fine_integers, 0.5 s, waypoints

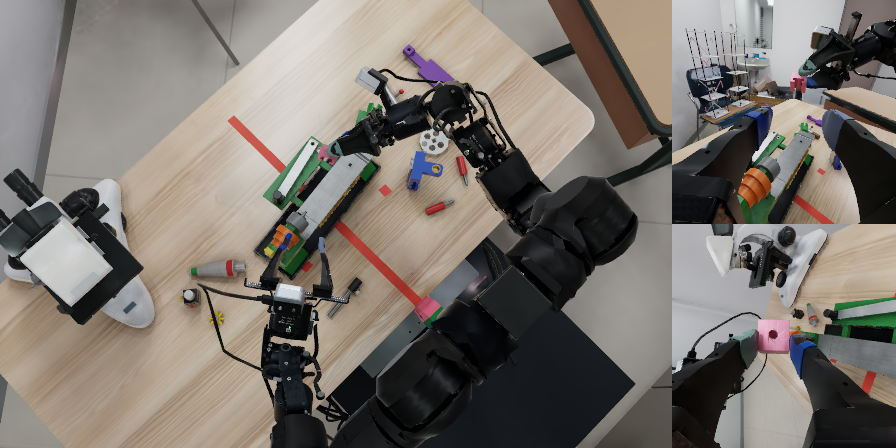R 352 -32 282, 44 82 -36, 24 -50 -84, 28. L 275 108 285, 59 -79 18, -81 -59 3, 44. Camera 67 239 1402, 17 -16 -97, -69 -72 0
35230,-3227,28215,-19958,304,-6194,2770,27507,10797,28515,14889,-7237,17615,4398

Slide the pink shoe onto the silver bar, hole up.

40464,-6115,21577,-23548,-1538,-9074,1656,21852,23832,21911,20750,-7270,16065,4442
